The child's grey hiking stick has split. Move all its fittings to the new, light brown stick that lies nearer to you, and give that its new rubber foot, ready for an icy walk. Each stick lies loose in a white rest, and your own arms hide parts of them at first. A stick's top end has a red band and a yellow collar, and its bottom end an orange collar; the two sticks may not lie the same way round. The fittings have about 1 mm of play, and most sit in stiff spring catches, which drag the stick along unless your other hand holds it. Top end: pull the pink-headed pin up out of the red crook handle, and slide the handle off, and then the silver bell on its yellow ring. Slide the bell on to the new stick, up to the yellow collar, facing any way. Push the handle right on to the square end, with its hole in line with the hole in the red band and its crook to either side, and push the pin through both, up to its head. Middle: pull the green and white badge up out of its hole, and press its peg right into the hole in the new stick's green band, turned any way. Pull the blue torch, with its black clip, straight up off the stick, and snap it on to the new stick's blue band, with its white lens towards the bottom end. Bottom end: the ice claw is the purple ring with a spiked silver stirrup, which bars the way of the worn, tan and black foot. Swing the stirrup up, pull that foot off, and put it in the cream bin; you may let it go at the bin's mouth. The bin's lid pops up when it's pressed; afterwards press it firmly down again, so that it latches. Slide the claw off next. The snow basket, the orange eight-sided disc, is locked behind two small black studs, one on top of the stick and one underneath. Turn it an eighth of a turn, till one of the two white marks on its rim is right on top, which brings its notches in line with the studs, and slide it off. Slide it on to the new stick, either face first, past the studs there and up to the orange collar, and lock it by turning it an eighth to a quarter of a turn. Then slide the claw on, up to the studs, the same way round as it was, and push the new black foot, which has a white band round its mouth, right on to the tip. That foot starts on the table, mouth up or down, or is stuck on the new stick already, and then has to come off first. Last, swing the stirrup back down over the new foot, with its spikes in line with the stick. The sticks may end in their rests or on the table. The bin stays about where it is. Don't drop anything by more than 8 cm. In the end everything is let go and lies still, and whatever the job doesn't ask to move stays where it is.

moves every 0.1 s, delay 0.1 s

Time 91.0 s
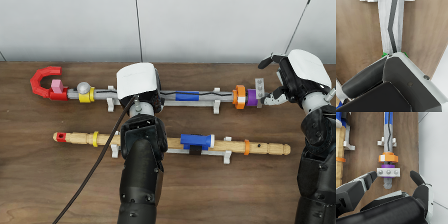C563 R553688364455587521501478597065e559680265 L495705364534593514504484599022e483674263

R495531496495499500500
R494532494495499500500
R495518498
R496512499
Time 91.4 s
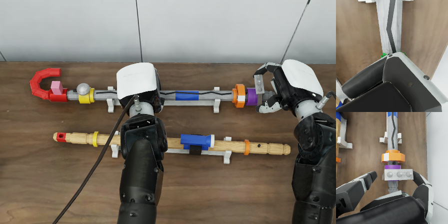C563 R552699363454588516501483598065e558681264 L495705364534593514504484599022e483674263

R496510499
R496511499
R496510499
R496510499
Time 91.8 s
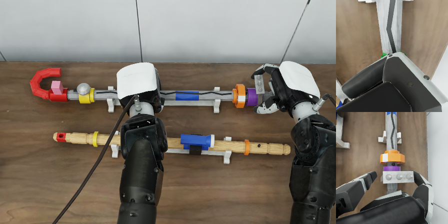C563 R551701364454587516501482598066e558682264 L495705364534593514504484599022e483674263

R496509499
R497507498
R497505498
R498503499
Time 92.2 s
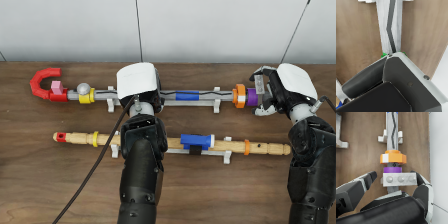C563 R551702364454587516501482598066e557682263 L495705364534593514504484599022e483674263

R497502499
R498502499
R498502499
R498502499
R498502499
R498502499
R498502499
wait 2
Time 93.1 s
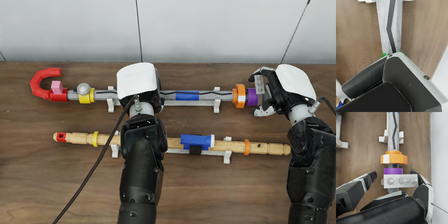C563 R550703363455588516501482598066e557682263 L495705364534593514504484599022e483674263

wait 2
R499502501500499500500
R498505503499498500500
R498506503
R498505501499498501460
